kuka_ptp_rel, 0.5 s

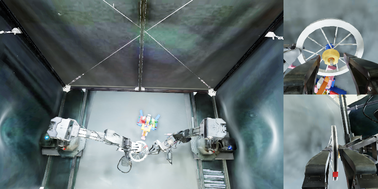R joints -8 12 57 -43 -57 -57, -71 -61 98, -47 83 -30, 14 41 90, 9. L joints -5 11 20 -8 34 94, -54 8 90, -13 -40 -91, 6 91 -41, 44. Camera -202 5 1269, 43 -2 -90, 2 -100 3

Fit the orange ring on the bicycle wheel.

R: PTP_REL {A1 0.03, A2 0.09, A3 0.09, A4 0.10, A5 0.02, A6 -0.15}
R: GRIP(0.0)
L: PTP_REL {A1 0.48, A2 -6.87, A3 0.36, A4 0.68, A5 6.43, A6 -0.63}
L: GRIP(44.4)
